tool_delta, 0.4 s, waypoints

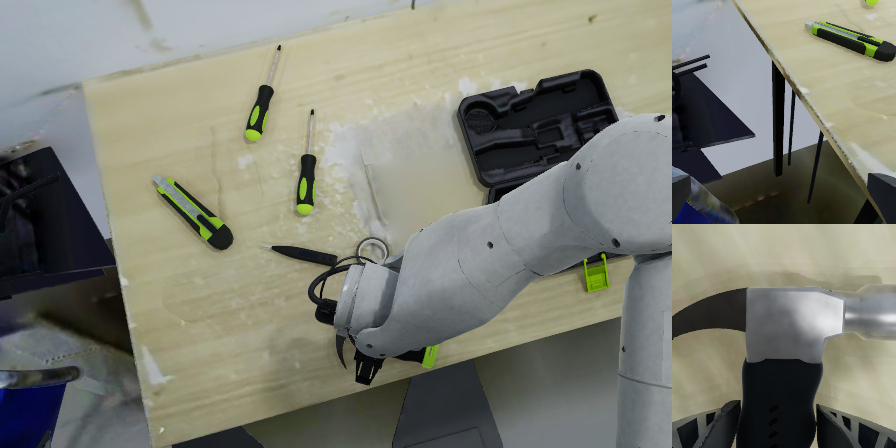R 61 940 130, 1 100 0, 28 0 96, 34. L -391 810 -9, 13 58 80, 99 -2 -15, 80. Camera 962, 0 95 31, 100 0 0

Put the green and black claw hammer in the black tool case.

R500500493500500500466
